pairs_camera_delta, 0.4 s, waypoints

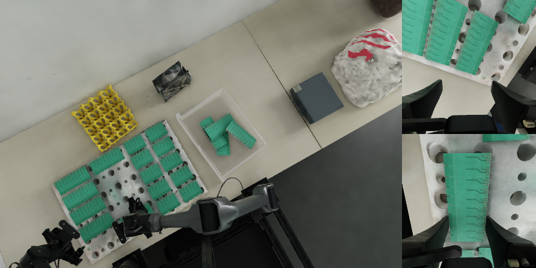R -234 323 1018, -8 16 98, -48 -87 10, 60. L -471 394 931, 1 16 99, 78 62 -11, 82. Camera 1111, 0 -15 -99

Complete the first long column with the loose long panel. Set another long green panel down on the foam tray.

R: position x=+2 y=-1 z=+3 rotation rx=-0.1 ry=+0.8 rz=-0.1 grip=+15 | L: position x=+0 y=+0 z=+0 rotation rx=+0.1 ry=+0.0 rz=-0.1 grip=-1
